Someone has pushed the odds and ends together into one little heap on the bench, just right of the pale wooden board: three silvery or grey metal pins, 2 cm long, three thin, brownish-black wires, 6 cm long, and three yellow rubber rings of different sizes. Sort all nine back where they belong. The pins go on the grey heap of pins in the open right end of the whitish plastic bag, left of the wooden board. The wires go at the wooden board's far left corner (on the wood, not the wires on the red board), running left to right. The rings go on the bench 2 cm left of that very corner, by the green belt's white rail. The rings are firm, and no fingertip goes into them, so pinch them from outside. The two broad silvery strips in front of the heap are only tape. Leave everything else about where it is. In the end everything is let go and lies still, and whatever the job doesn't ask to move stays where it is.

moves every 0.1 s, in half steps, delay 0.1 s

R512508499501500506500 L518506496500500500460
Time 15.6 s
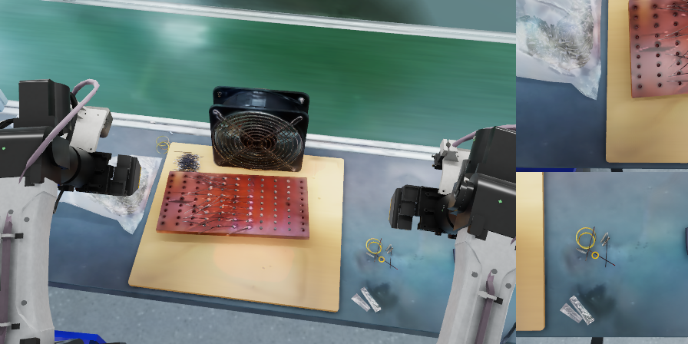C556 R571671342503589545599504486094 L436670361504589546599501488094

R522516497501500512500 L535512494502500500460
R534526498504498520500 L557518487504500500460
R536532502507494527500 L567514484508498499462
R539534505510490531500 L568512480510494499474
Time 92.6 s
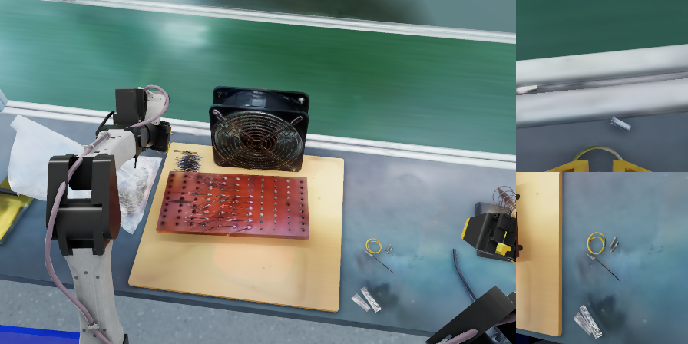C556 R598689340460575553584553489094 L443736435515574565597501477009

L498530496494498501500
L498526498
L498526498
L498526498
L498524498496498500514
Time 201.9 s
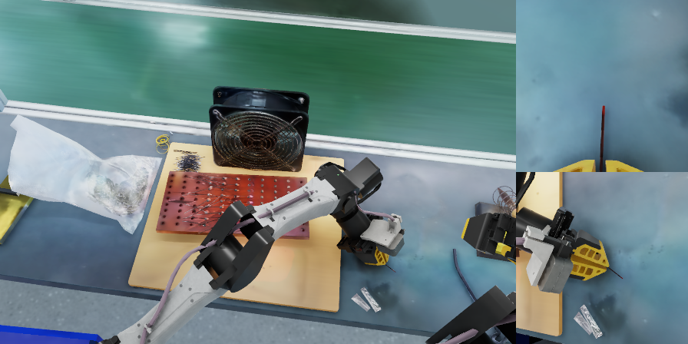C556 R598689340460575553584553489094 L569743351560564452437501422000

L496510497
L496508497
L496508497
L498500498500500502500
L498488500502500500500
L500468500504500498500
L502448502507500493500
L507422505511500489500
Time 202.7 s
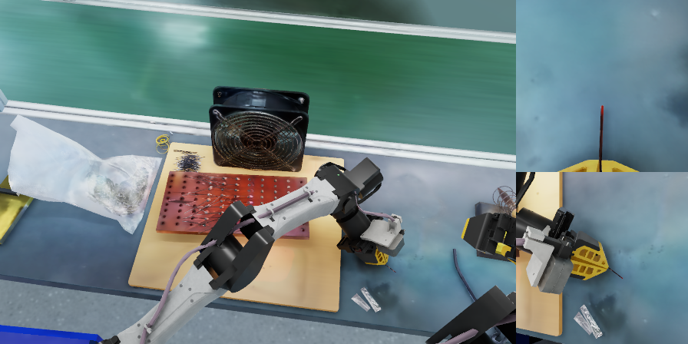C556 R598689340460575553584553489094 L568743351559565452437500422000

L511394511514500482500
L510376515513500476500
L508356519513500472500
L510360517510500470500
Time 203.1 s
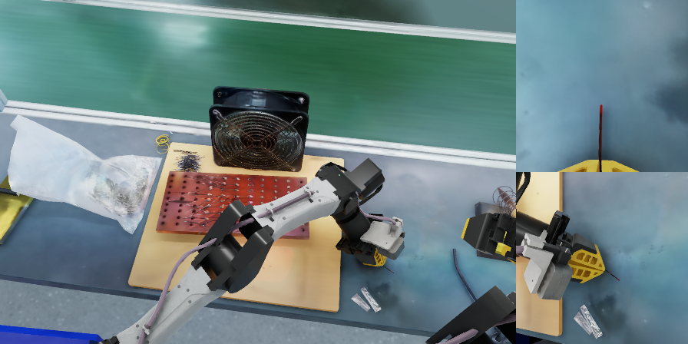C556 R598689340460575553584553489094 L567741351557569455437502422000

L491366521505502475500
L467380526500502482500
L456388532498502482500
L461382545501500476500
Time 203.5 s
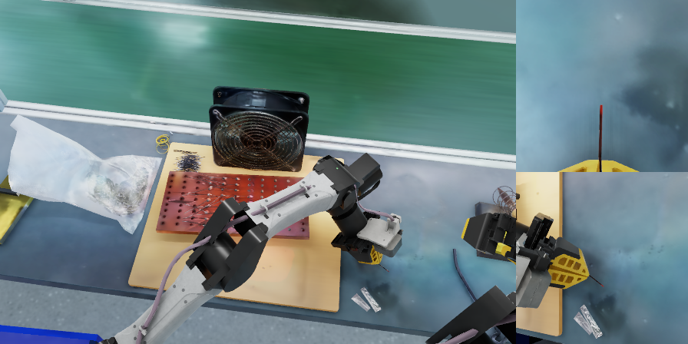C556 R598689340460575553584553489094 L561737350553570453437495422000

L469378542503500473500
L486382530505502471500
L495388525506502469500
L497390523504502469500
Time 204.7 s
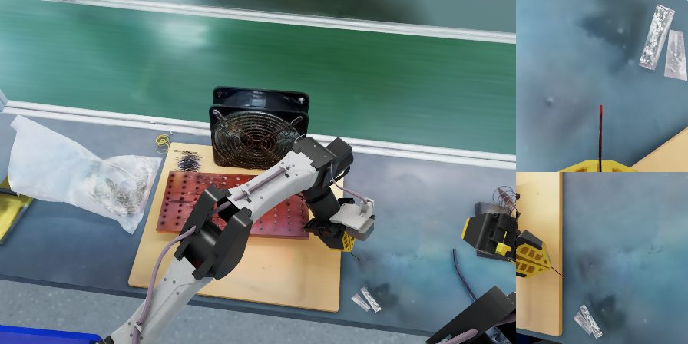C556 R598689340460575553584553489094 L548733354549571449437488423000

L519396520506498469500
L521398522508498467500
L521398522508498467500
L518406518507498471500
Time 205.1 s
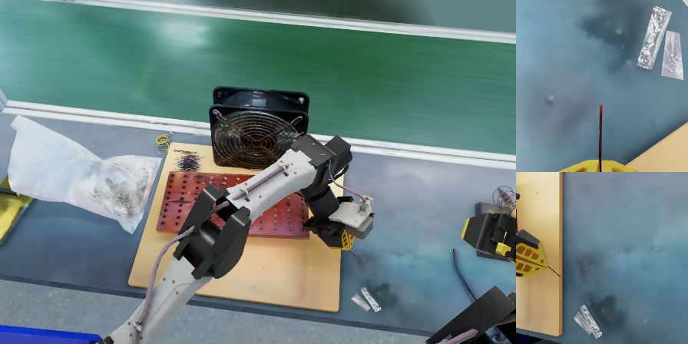C556 R598689340460575553584553489094 L548730355551570450437491423000

L515428510503500475500
L512460501500500486500
L505492495497500494500
L501508496
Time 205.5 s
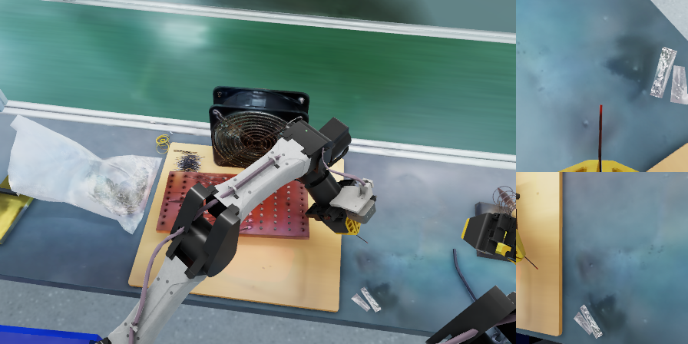C556 R598689340460575553584553489094 L551719357559565453437501422000

L498510496
L495512495497500504500
L496512497
L496510497
L498510496
L498508498
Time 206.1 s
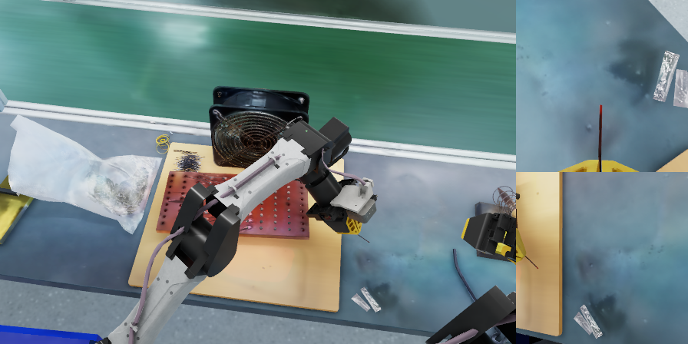C556 R598689340460575553584553489094 L551720357559565452437500422000

L498508498
L500504500
L500504500
L498504502
L498504502
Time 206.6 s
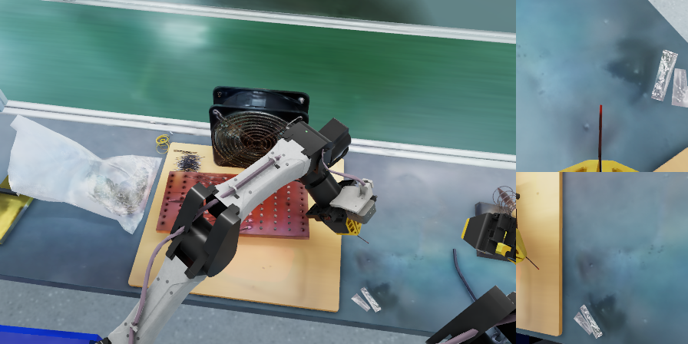C556 R598689340460575553584553489094 L551720357559565452437499422000

L500504502
L502504502
L500504502
L500504502
L500504502
L500504502
L488502503
L478502503502496500500
L462500503504496500500
L452484506506494499500
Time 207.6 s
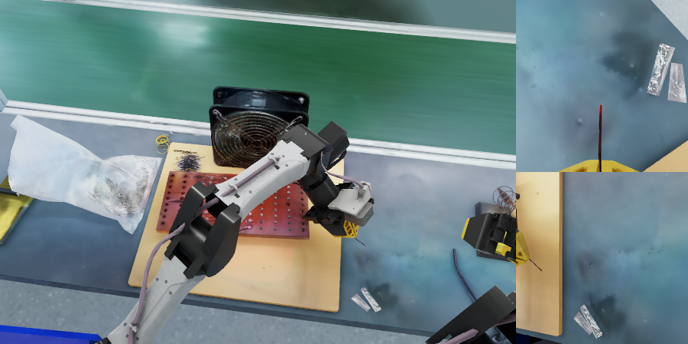C556 R598689340460575553584553489094 L548724356557566451438496422000

L445464511511494495500
L441460513513494492500
L430466517513492492500
L422474520513492494500
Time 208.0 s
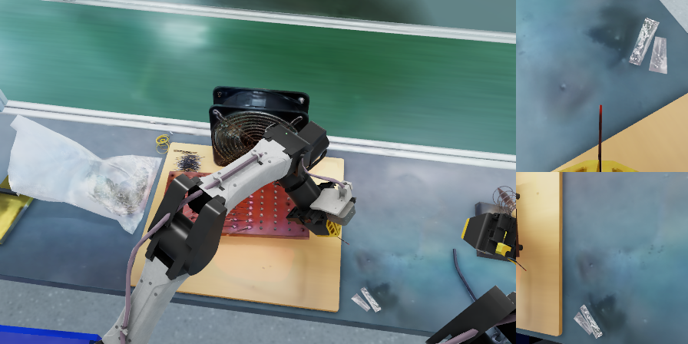C556 R598689340460575553584553489094 L539722358560567456442499419000

L414478525514492496500
L415480529515492494500
L417482530517494494500
L417482532517494494500
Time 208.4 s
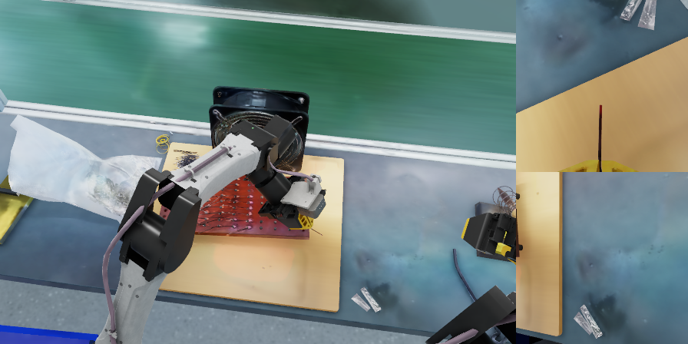C556 R598689340460575553584553489094 L524721363563568463447503415000

L420484534519494494500
L420484534519494494500
L440484523516498496500
L440484523516498496500
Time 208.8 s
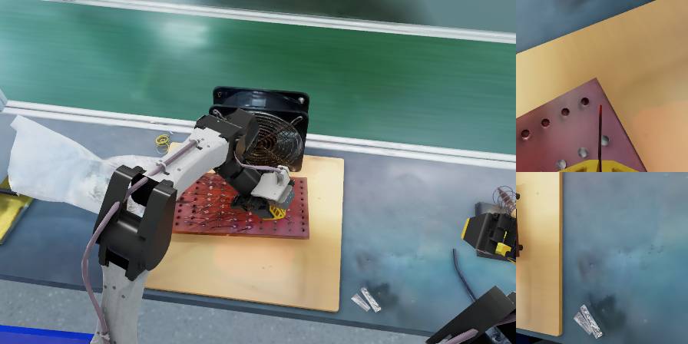C556 R598689340460575553584553489094 L512720369566569471453509412000

L434486524516496496500
L421486526516494496500
L436486522514496496500
L438486520514496496500
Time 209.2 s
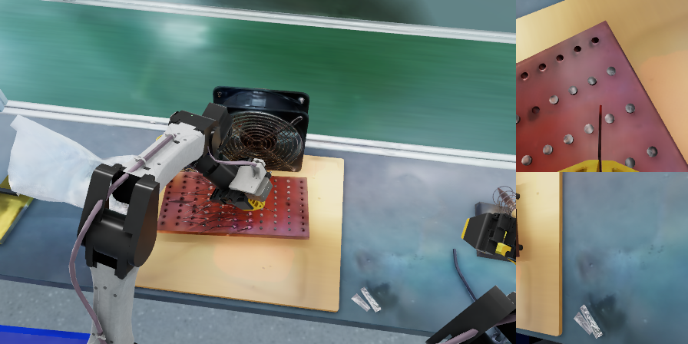C556 R598689340460575553584553489094 L501720375569569478457514411000

L434488520512496499500
L424486521514496498500
L438486520514496498500
L438486520514498498500
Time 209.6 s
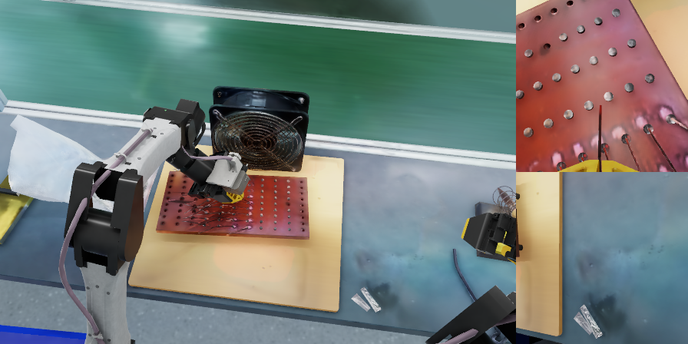C556 R598689340460575553584553489094 L490720380570570484462518409000

L432486520514496496500
L425486527516496496500
L440486523514496496500
L443486525514498498500
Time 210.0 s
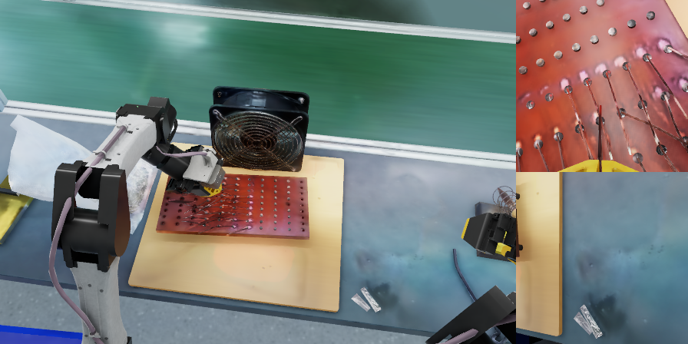C556 R598689340460575553584553489094 L478720384571570490466521408000

L439486532516496498500
L428488541518494498500
L440496534514496498500
L449504541512496499500
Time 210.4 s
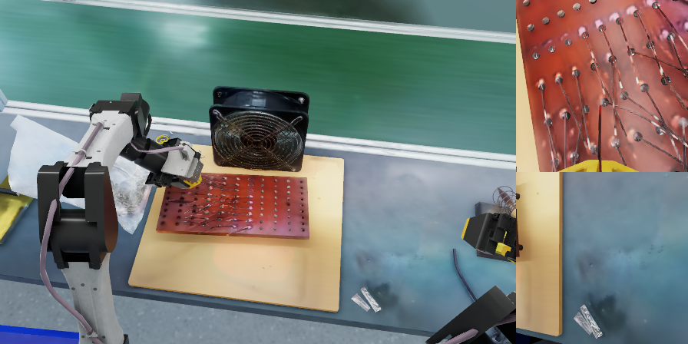C556 R598689340460575553584553489094 L467717389572570498471528409000

L452514550510494497500
L447518561510492497500
L456514548508494497500
L473516556510494497500
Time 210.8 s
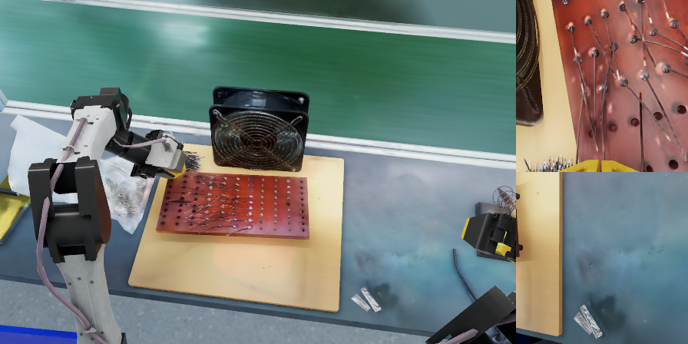C556 R598689340460575553584553489094 L459719396572570505476531408000

L484518570512494497500
L486524580511492495500
L496530581507490493500
L502528584507488493500
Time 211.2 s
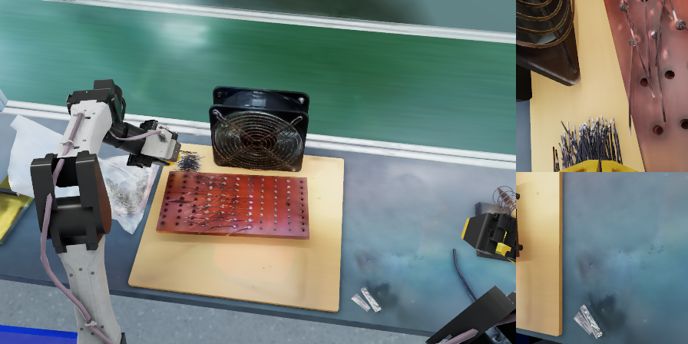C556 R598689340460575553584553489094 L457723408571569512478538410000

L509524575505488493500
L512528567503488492500
L515530559501488492500
L518530544499492492500
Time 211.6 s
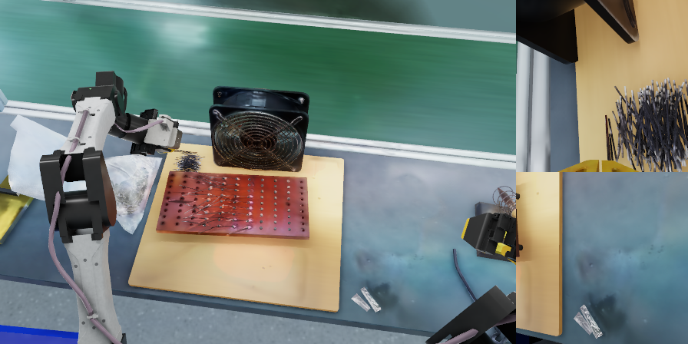C556 R598689340460575553584553489094 L456727421570568521484544412000

L519534524493496493500
L518534514491498493500
L515534510489498493500
L515528506491500493500
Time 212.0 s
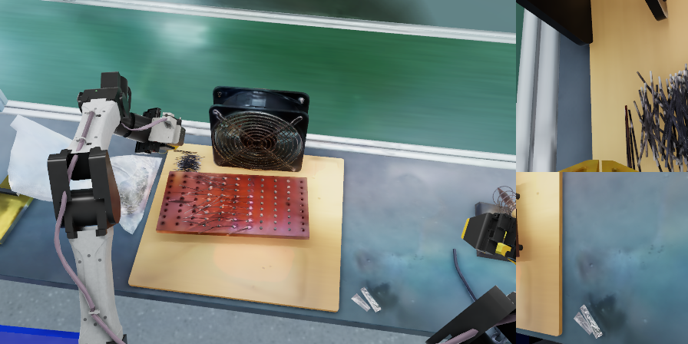C556 R598689340460575553584553489094 L456732425570568521486542410000

L516524502491500493500
L516520498493502495500
L516520496493502495500
L516522496493502495500
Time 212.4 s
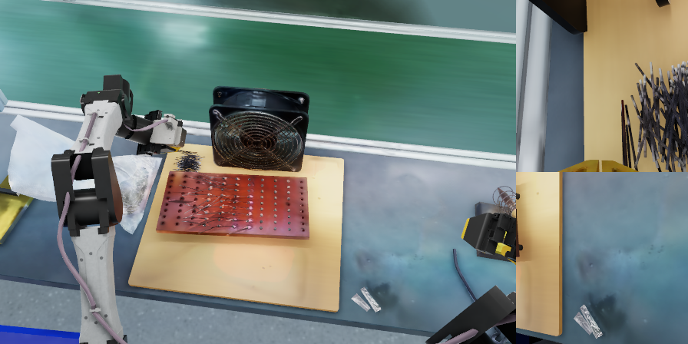C556 R598689340460575553584553489094 L456735425570568519487539409000

L516524496493502495500
L516522496493500495500
L514516498495500495500
L514512496495502495500
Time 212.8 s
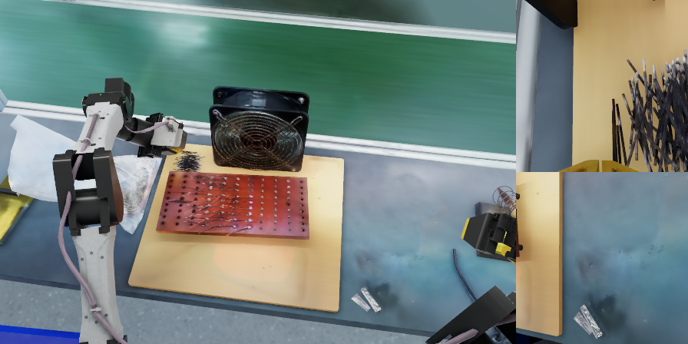C556 R598689340460575553584553489094 L456737424570569518487538408000

L514512496495502495500
L514512498497502494500
L514510498497502494500
L512506499
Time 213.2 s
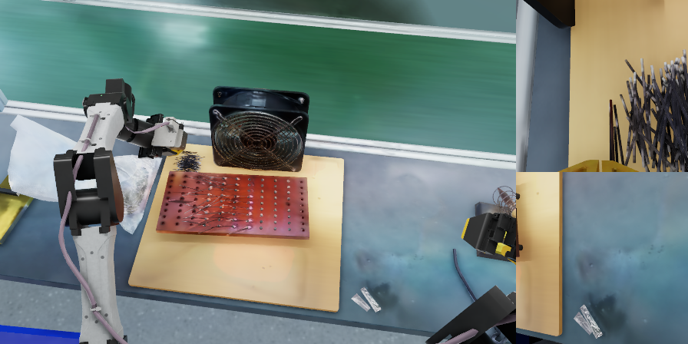C556 R598689340460575553584553489094 L457738424571568517487537408000

L510504499498500496514
L506500501500500498510
L502498500500500498506
hold
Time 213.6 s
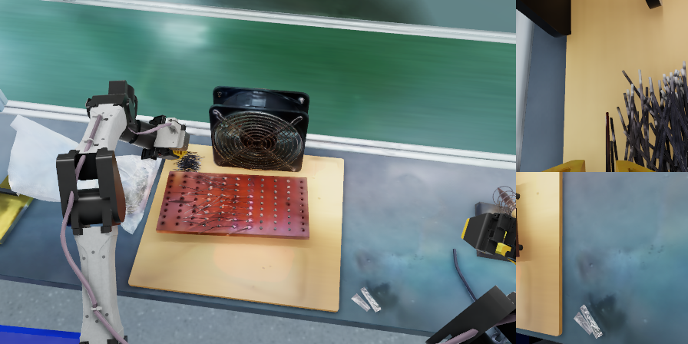C556 R598689340460575553584553489094 L458738424572567516487536408011

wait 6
L498480502504500501500
L497462504508500501500
L497422508518500502500
L498382514527500503500
L495366509527494503500
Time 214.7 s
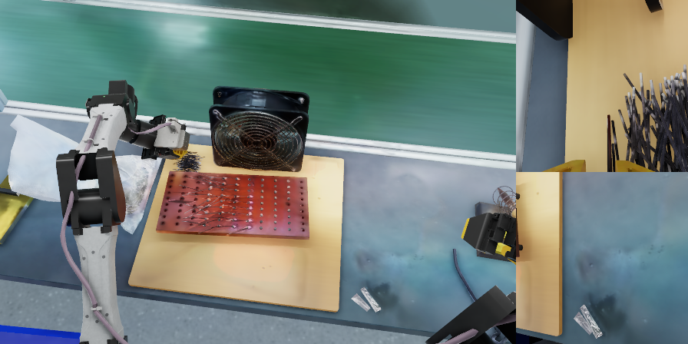C556 R598689340460575553584553489094 L459736424573567518487538409011

L492366503525490503500
L491396491510480501500
L488432481496470500500
L485454476486464500500
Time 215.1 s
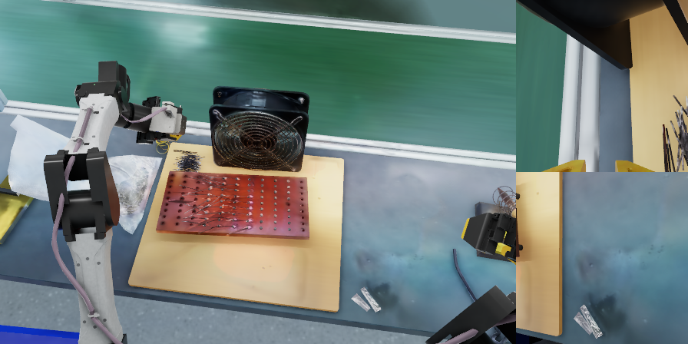C556 R598689340460575553584553489094 L458720425571564529493548412011

L482458472482460500500
L480452472484458500500
L478446472486456502500
L478446472484454502500
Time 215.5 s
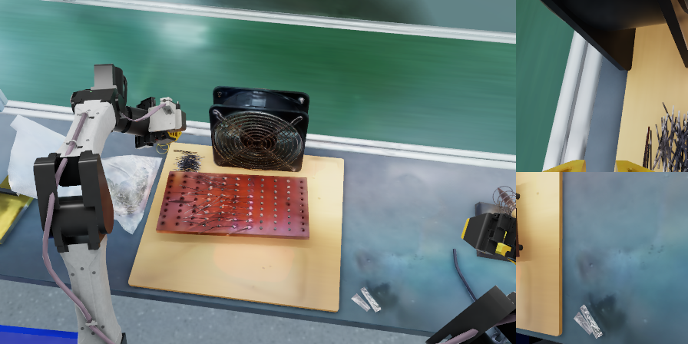C556 R598689340460575553584553489094 L457717422567565536510540409011

L478450472484452500500
L480452470484452500500
L480454468482452500500
L482454468482450500500
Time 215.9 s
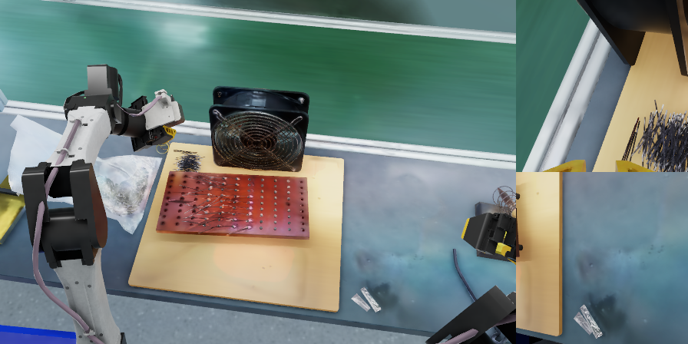C556 R598689340460575553584553489094 L454711418559568543530531410011

L480452470484450502500
L478452468484448502500
L476454469484446502500
L476454467484446502500
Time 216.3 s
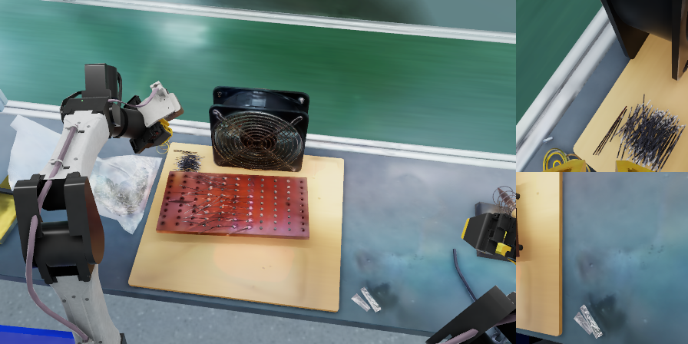C556 R598689340460575553584553489094 L453706414549572549551522417011

L476456465482444500500
L473458463482444500500
L471458463482442500500
L471458461482442502500
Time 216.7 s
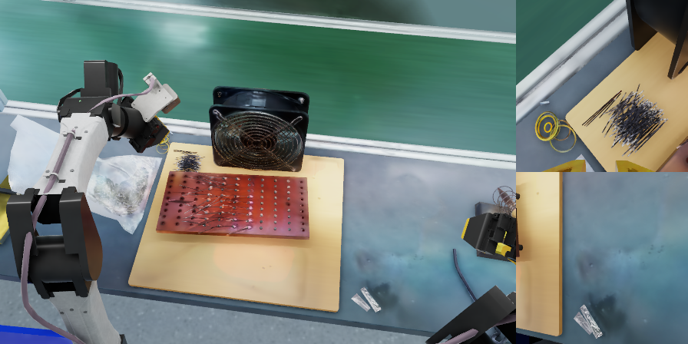C556 R598689340460575553584553489094 L451700410538577552570513430011

L471454463484442502500
L470448467486442504500
L468440472490442503500
L467430476495442505500
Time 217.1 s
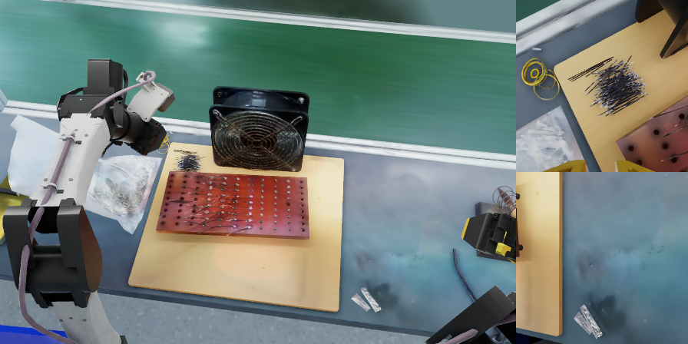C556 R598689340460575553584553489094 L449699403526584547586502448011

L467426474497442504500
L467426474497444504500
L469430474497444504500
L472438481501452506500
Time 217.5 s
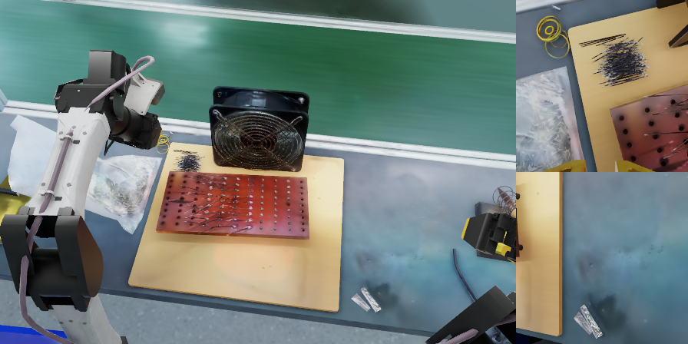C556 R598689340460575553584553489094 L447692399515589543596498471011

L474446485503460506500
L477458491505474507500
L479466495507482507500
L483472496507490509500
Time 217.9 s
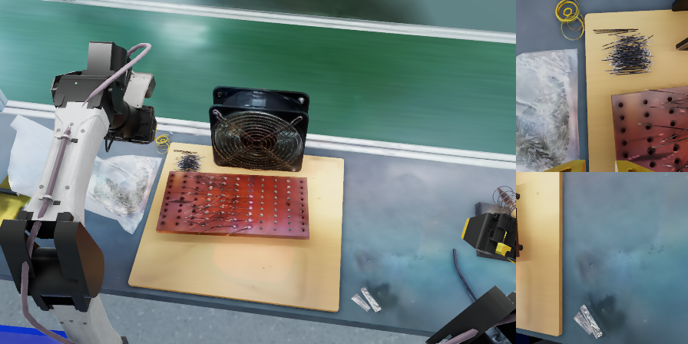C556 R598689340460575553584553489094 L446688397510590543599497484011

L485476494507492509500
L485476496507494509500
L487476496507496509500
L489476495507496507500
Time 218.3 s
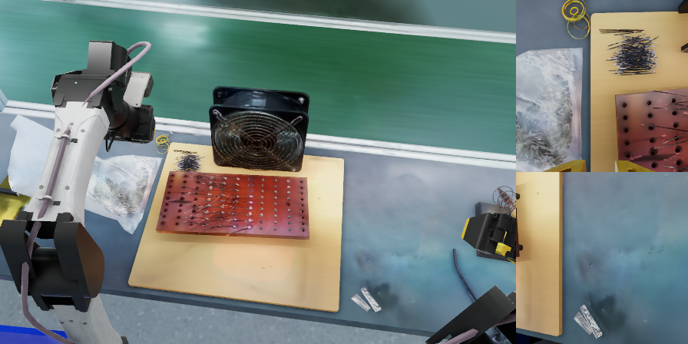C556 R598689340460575553584553489094 L445688397507590543599498487011

L493478495507498505500
L496482497506498503500
L498490498
hold
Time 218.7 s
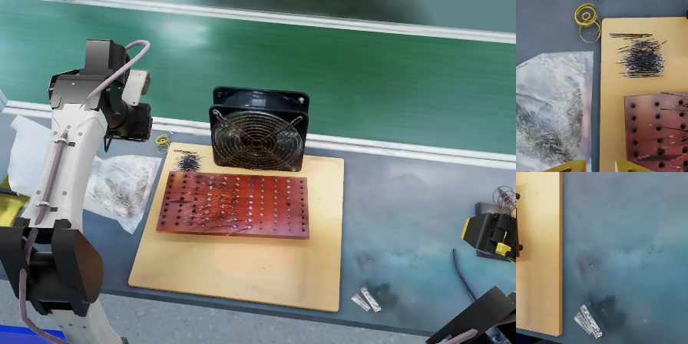C556 R598689340460575553584553489094 L444685397504588546599501488011

L500504502
L500504502
L502504502
L500504502
L500504502
L500504502
L502504502
L502506500
L500506500
L500506500
L500506498
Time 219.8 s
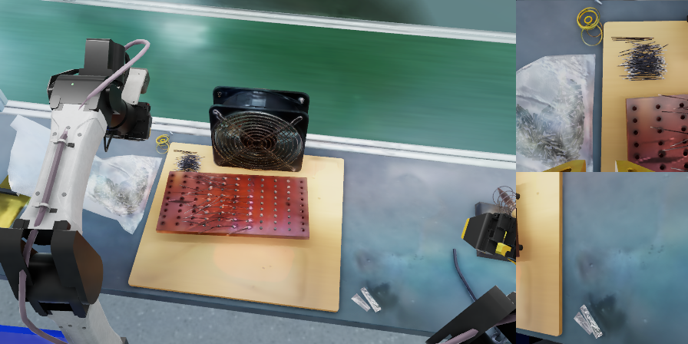C556 R598689340460575553584553489094 L444685397504588547599502488011

L500506498
L502510498498508500508
L504516498498514500508
L510526497500528500505
L513532494500540500500
L519532492502550500500
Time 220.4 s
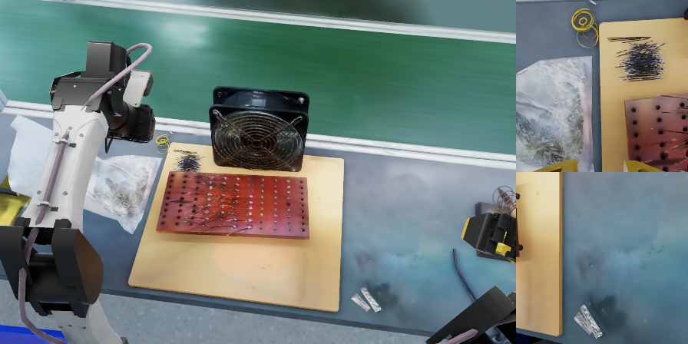C556 R598689340460575553584553489094 L445689397508588546598502479019

L517528490504554500500
L519526490504558498500
L521524487506560497500
L521524491508560497500
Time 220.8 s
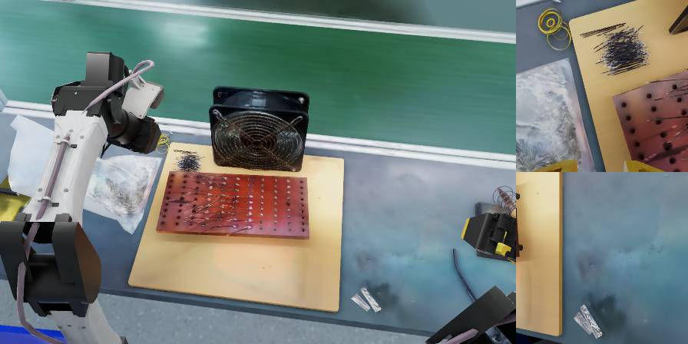C556 R598689340460575553584553489094 L447693397519588544590502456019

L521530491506560497500
L521532491506558497500
L521538493504558498500
L521548493502558498500
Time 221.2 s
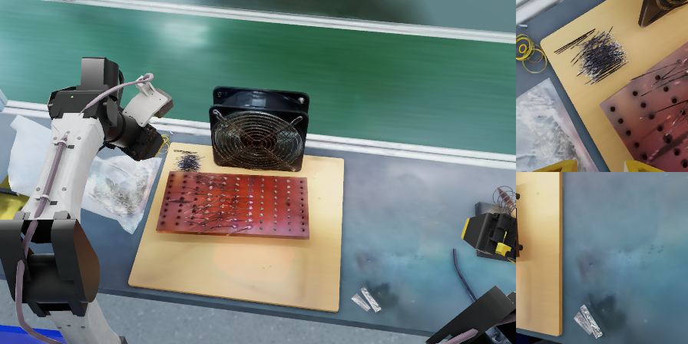C556 R598689340460575553584553489094 L450696396530586541575505434019

L521552493500558498500
L519550492500556496500
L519548492500556496500
L517542494501554496500
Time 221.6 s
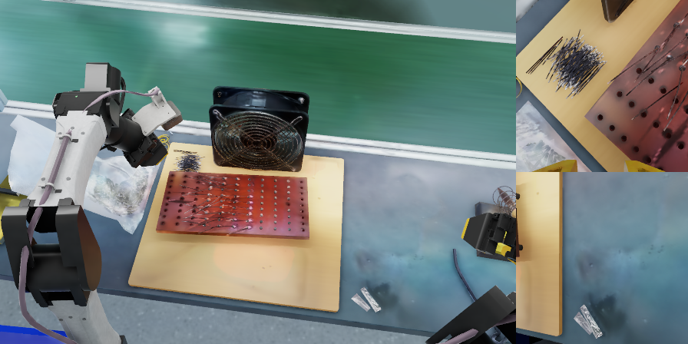C556 R598689340460575553584553489094 L452703395539587531555505417019

L518534498505554495500
L518526502507554493500
L519522504509554493500
L517524504509554493500
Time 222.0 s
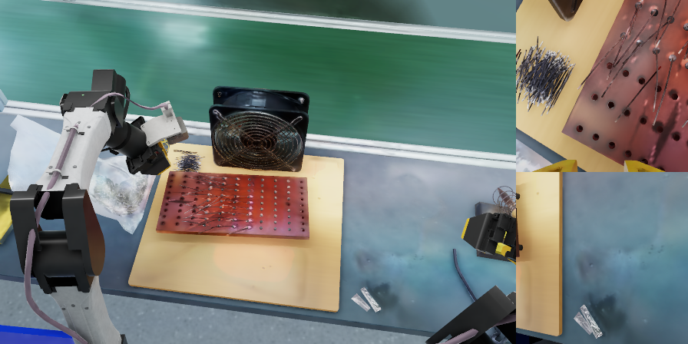C556 R598689340460575553584553489094 L455709394545587520533504406019

L517526504509552493500
L519526504509552493500
L519526504509552493500
L515516504507540493500
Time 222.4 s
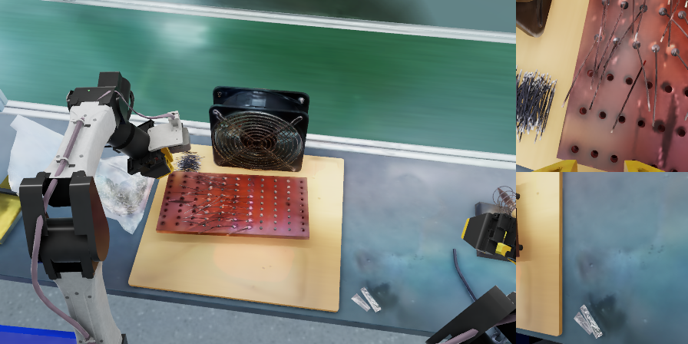C556 R598689340460575553584553489094 L456713394549587510509506401019

L515516504507536491500
L516514502507534491500
L516516502505534491500
L516514502503526492500
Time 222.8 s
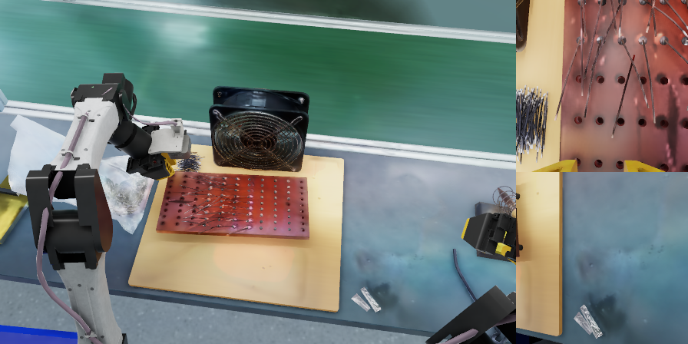C556 R598689340460575553584553489094 L457716394550586504494508401019

L519514504503526492500
L518514502503526492500
L520516502503530492500
L518516500501526492500
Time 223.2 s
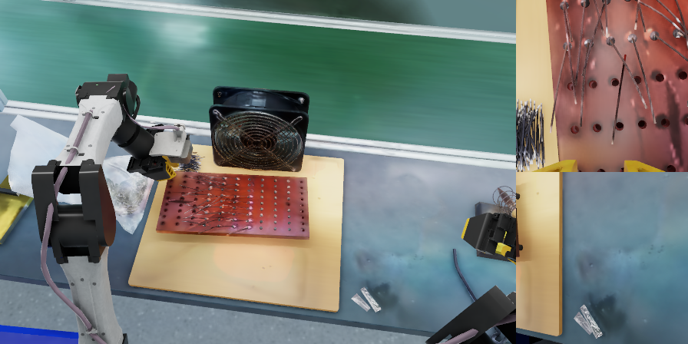C556 R598689340460575553584553489094 L458718394551586499482509402019

L516510502501518492500
L512506503501510492500
L510502501501506492500
L510502501499506492500
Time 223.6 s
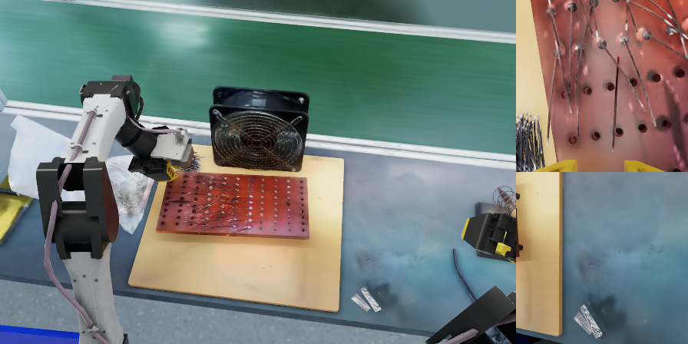C556 R598689340460575553584553489094 L458719394551586497476510403019

L510502501499504492500
L510502501497502494500
L508502501
L504500500
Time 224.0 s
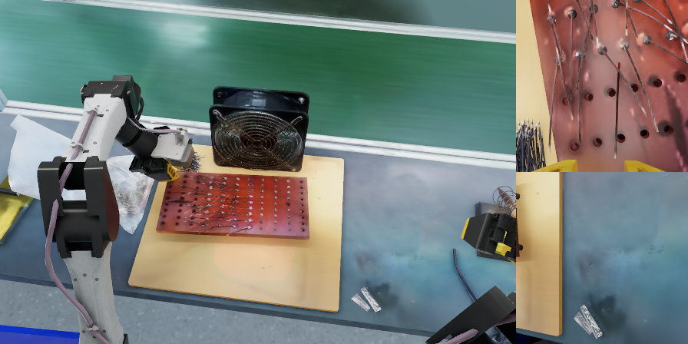C556 R598689340460575553584553489094 L459719394553585495475510404019

L502500500
hold
hold
hold
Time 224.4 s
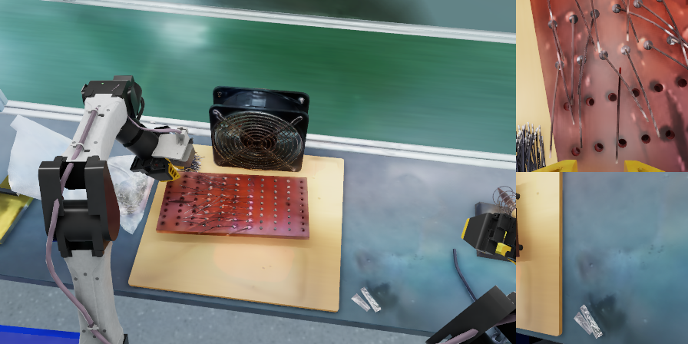C556 R598689340460575553584553489094 L460719394553584495475510404019

L510512497498502500494
L517524492496506500494
L525538489494508501500
L526546485492508499500
L518542484490506501500
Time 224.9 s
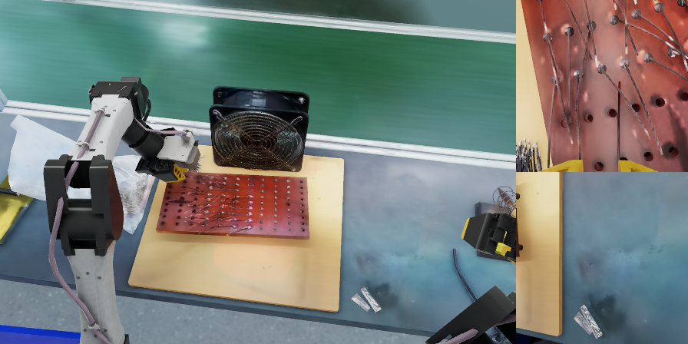C556 R598689340460575553584553489094 L463722393553584492472509405014

L510538485490502501500
L503536488490500501500
L499528488492500501500
L499530488490500501500
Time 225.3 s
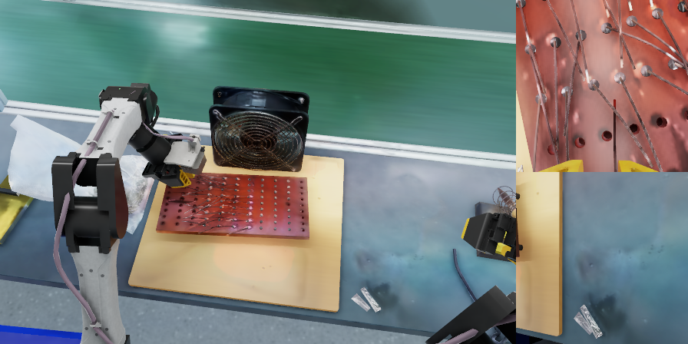C556 R598689340460575553584553489094 L465726392553584488470505405014

L499530488492500501500
L499530490492500501500
L499530490492500501500
L499530488492500501500
